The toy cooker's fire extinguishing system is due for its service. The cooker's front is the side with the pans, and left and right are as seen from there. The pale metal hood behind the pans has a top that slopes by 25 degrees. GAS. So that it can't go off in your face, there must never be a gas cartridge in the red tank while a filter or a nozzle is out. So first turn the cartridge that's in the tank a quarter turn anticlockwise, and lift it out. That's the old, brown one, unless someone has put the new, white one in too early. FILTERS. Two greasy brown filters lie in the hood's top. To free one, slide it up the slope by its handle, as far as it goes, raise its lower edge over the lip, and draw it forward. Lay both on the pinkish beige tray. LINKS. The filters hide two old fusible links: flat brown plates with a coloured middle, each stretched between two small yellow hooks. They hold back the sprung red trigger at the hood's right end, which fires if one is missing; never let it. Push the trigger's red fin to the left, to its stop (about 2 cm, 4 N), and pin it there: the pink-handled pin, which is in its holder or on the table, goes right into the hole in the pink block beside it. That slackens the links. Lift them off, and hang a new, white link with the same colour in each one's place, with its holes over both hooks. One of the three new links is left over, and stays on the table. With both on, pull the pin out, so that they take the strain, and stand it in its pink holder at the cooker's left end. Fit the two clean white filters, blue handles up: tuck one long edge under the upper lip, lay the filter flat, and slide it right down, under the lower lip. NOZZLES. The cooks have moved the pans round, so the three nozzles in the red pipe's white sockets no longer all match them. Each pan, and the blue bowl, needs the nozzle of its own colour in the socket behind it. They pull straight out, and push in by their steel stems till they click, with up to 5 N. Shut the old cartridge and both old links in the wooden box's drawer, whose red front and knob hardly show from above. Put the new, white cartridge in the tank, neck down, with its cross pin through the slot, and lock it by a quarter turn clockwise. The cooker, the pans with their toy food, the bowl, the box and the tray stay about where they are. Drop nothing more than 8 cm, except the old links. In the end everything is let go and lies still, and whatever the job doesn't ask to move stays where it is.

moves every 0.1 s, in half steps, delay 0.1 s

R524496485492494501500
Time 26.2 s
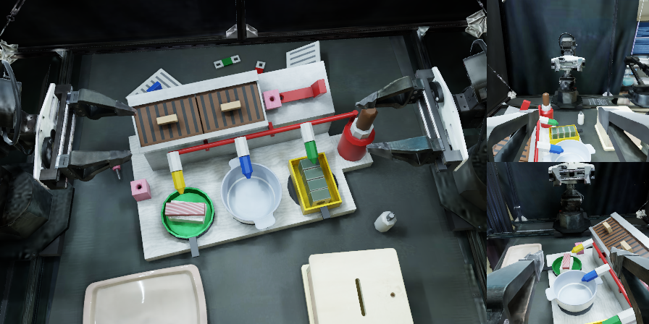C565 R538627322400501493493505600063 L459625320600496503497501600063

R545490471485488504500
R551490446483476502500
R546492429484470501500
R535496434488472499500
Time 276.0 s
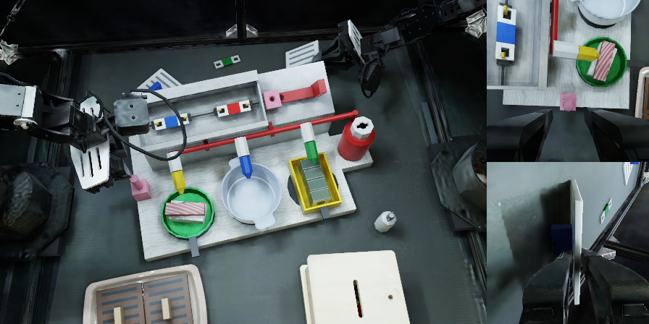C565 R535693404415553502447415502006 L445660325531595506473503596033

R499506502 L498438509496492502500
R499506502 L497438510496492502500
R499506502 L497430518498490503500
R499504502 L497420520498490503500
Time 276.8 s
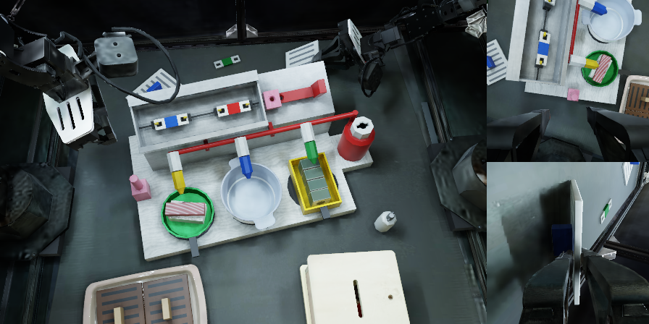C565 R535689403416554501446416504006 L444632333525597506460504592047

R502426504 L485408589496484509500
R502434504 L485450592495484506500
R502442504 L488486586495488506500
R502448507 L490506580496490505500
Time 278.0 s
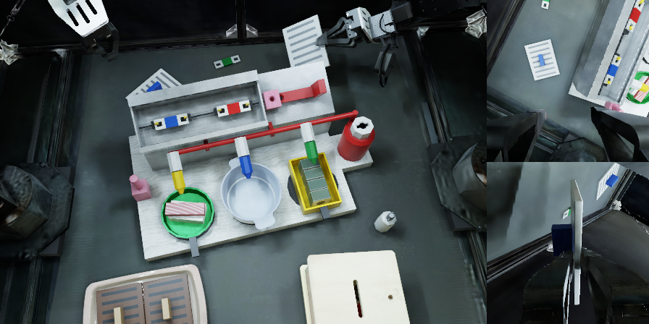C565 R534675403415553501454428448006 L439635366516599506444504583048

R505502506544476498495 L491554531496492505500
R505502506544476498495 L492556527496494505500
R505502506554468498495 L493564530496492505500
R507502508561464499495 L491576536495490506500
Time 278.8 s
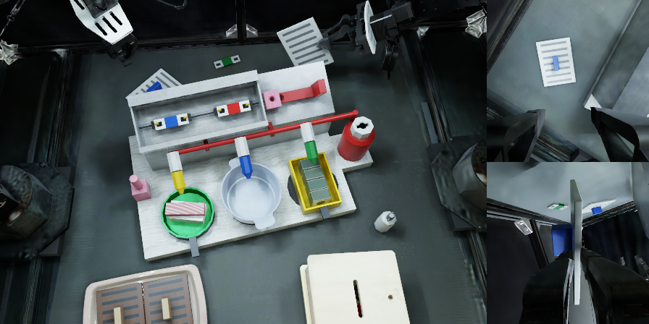C565 R535675402415553501489484402006 L438658379510599504435503576048

R506502509544474498495 L491558521496494505500
R504502511547474498495 L491558518498492503500
R506502509557468498495 L493566520496492505500
R504502511564464498495 L491578526496490505500
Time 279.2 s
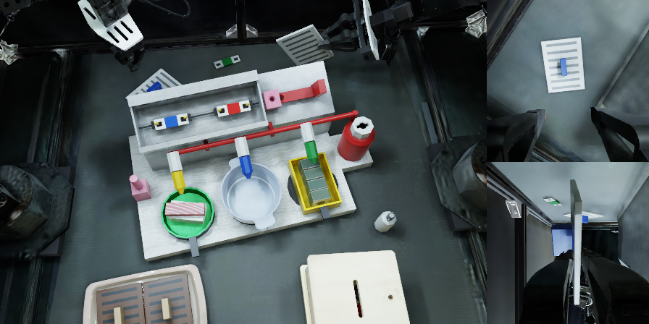C565 R535675402416554501506512401006 L437667384507600503433503574048

R503502512546474499495 L491556516498492503500
R503502512550472497495 L491558516498492503500
R504500511564464498495 L492566517496490505500
R506502512570460498495 L492572517496490505500
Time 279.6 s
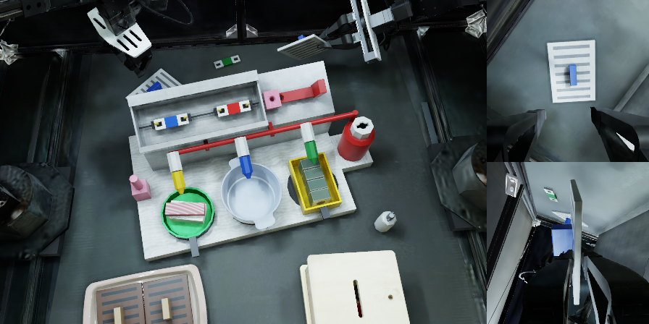C565 R535675402416553501527544414006 L437678388505600502429502570048

R504502511580452498495 L490560513496492505500
R504502511592444497495 L492550511498492503500
R504500511602440497495 L493530502
R504500511605438497495 L495512496
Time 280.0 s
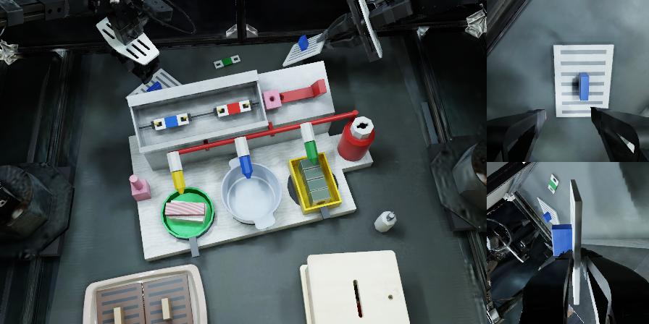C565 R535676402415553501549579464006 L436688391503600501426502567048

R503518510567462498495 L495502494
R503532512528486499495 L493500492
R503542510507498500495 L495500494
R502530507 L496500492
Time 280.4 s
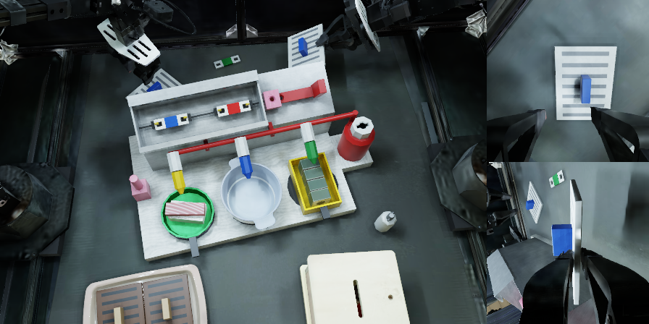C565 R535680403415553502553585496006 L436688391503600501426502567048

R504526505 L496500492
R504526501 L495500494
R506528502 L495500494
R507528500 L496500492
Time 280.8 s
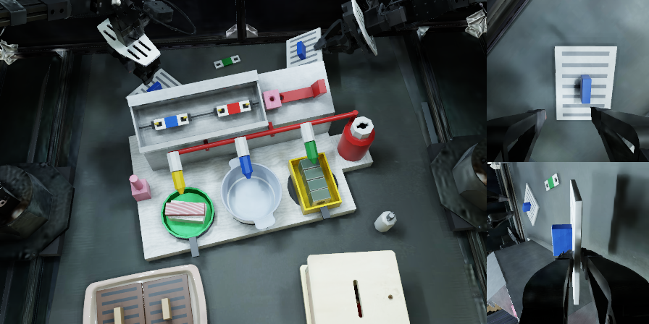C565 R535683403415552502552585497006 L436688391503600500426502567048

R507526500 L495500494
R507526498 L493498492
R506526499 L495500494
R507522498 L495498494
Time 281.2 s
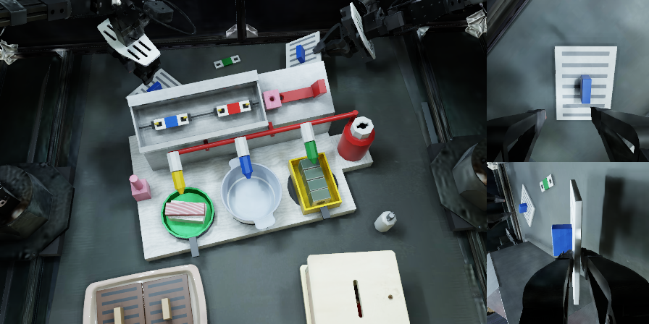C565 R535686403415552503552585496006 L436688391503600500426502567048

R507516498 L493500492
R507510498 L496500492
R507510498 L493498492
R506508499 L495498494
R507508498 L495500494
R507508498 L494500491
R507508498 L494498491
R506508499 L495498494
R506508499 L495498494
R505508496 L495498494
R506506499 L495498494
R506508499 L495498494
R506508499 L496498492
R506508499 L495498494
R506508499 L495498494
R508518499 L512500491
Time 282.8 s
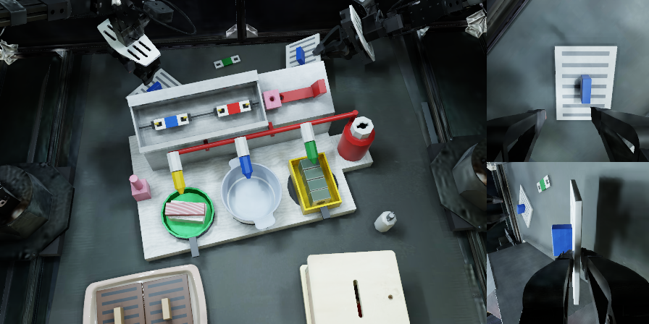C565 R535687403415552503552585497006 L436688391503600500426502567048

R507524498502498497495 L531506489
R508528499 L537514491
R509528502 L543518490
R508530503 L528520493
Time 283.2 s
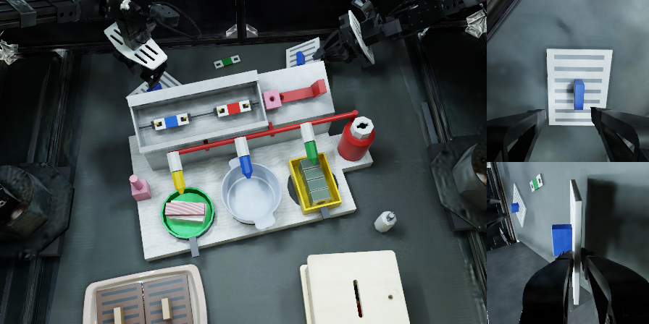C565 R535691403415553502553585498006 L440692390502600499425502566048

R506530502 L516518495
R506522502500500500540 L508520496
R504512501501500498540 L504526491
R504508501501500498540 L503528490
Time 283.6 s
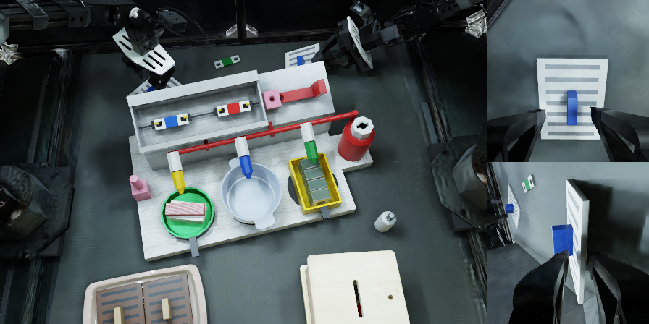C565 R535694403415553502553585498035 L442696391503600500425502566048

R506504499500500500524 L500528487
R503502500500500500511 L498516489500502500460
R503502500 L498506489500502500460
R503502500 L500500490500502500466
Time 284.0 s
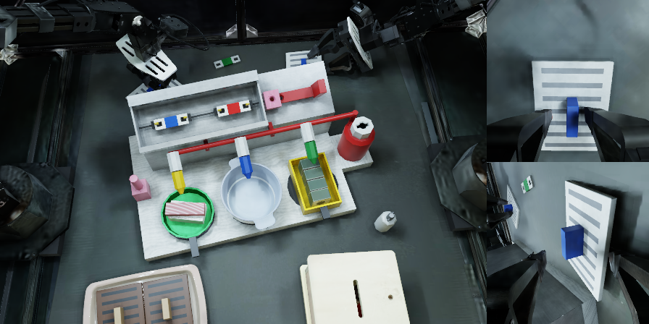C565 R535694403415553502553585498058 L442700391503600501425502566013

R504504501 L498498489499502502486
R503502500 L498498489499502502489
R504502501 L500498490500502500489
R503502500 L500500487500502500489
R503502500 L498498489
R503502500 L500498487
R518502499 L500498487
R533502500 L500498487
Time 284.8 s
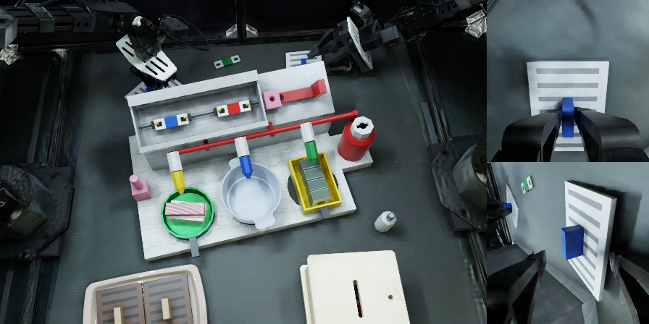C565 R536695403415553502553585498058 L442700391503600501425502566012

R540500500 L500498490
R541500499 L500498490
R533486500 L500484493
R526474499 L499472492
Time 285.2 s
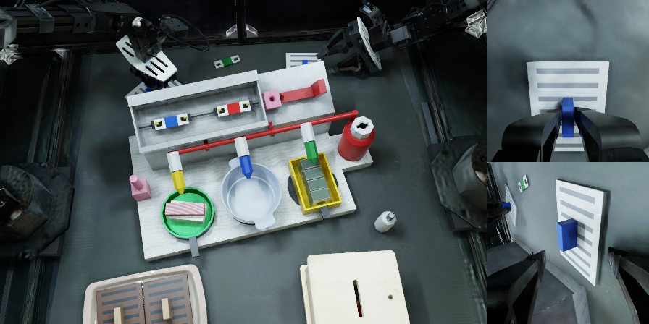C565 R543694403415553502553585497058 L442700390502600500426502567012

R520462500 L499460494
R516458499 L503450500
R509464502502500491500 L506428505504504498490
R505472504503500482500 L508408509505508496490
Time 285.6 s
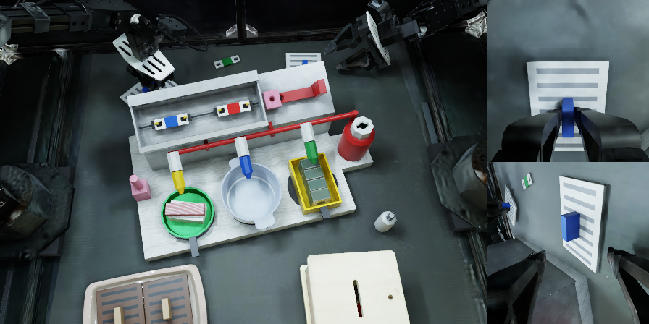C565 R546689403417556502556583496058 L441693388501600498426501567012

R496478505505500476500 L511396508507512498490
R486476512508500476500 L511394506507514498490
R482476517511500476500 L510396503507516498490
R485480516509500484500 L510420503507512498490
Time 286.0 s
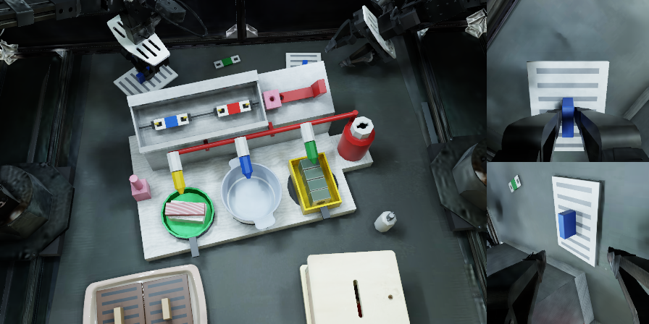C565 R545688403426567503567574495058 L442680388500600499431500573012

R484480518508500483490 L511422498507510498490
R481482518507500480490 L512412494507512498490
R477480520511498476494 L513398490507514498490
R480480517510498483500 L510418493505510496490
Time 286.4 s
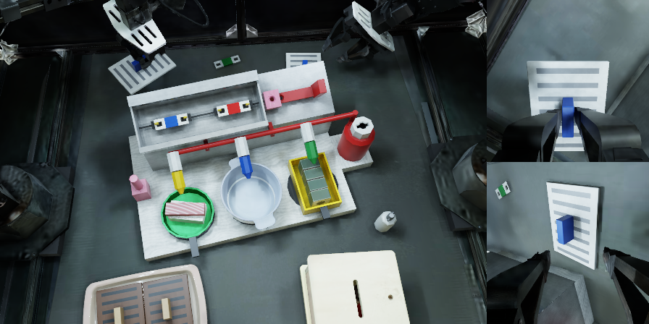C565 R543688404436577504577564496050 L443667386499600501437499577012

R481480518510498483500 L512422487505510496490
R480482523510500480500 L516416479505512496490
R476480522510500477500 L521404473508516496490
R478480516509498484500 L516426479507512498490
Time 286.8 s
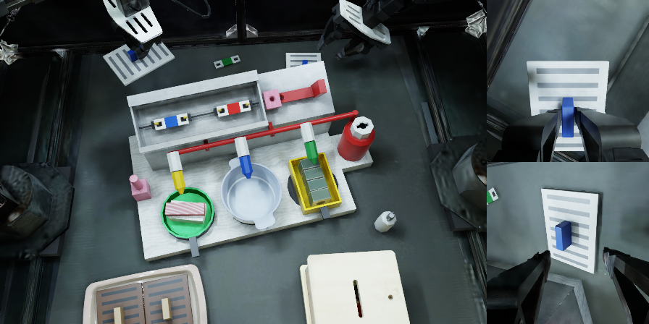C565 R542688406446584505584554496050 L445658383499600502441498581012

R480484517509498484500 L516430472507510498490
R479488521510500480500 L518428463505512496490
R476488522510500477500 L525418454505514496490
R478490516508498483500 L521436463505510496490
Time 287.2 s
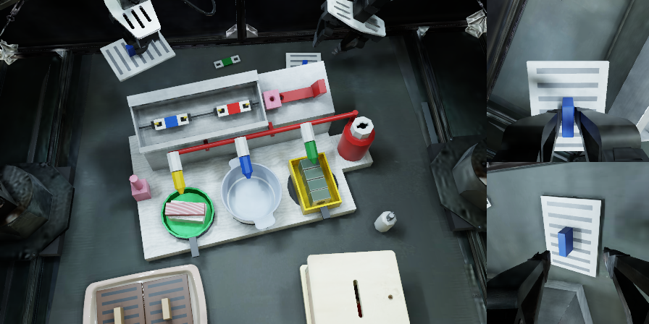C565 R540687407458590507590542497050 L448647376498600503449496586012

R480490517508500483500 L520446457505510496490
R480492520509502479500 L521448449505510496490
R474492521508500476500 L528444436507512498490
R475490516508498483500 L523456450505510496490
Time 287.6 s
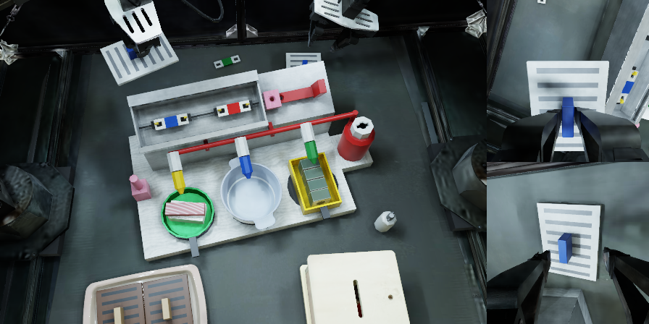C565 R538688409471595509595530496050 L452641367498600505455495589012

R478492516508498483500 L524470448505510496490
R477492517507500480500 L524478443505510496490
R472492517507500478500 L530482427505514496490
R478490513506500485500 L521486443504510498490
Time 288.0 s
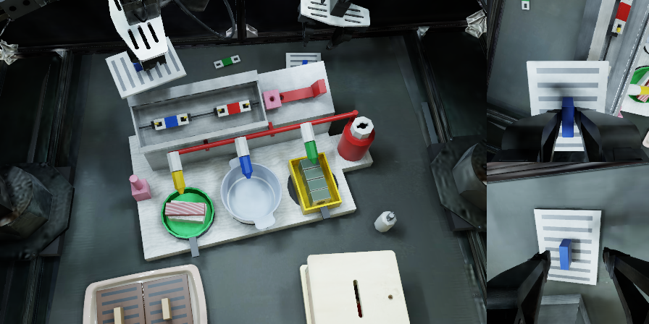C565 R536688410482598510598518496050 L457639358499600507460493591012

R479492514508500486500 L517506448503510500490
R480496513508502483500 L517522448503510500490
R477496510507502480500 L522530439503512500490
R480494507507500488500 L516520452503510500490
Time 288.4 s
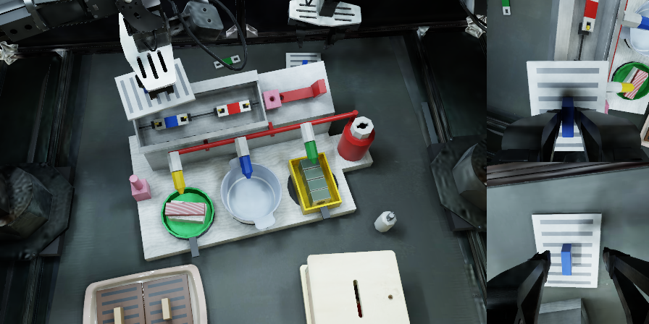C565 R535690411494599511600506496050 L461643348498600508466492594012

R484492508506500492500 L509528464503508500490
R487490510506500495500 L506536479503506500490
R487488510507500498500 L506538482501506498490
R486488509507500498500 L506534482501508498490
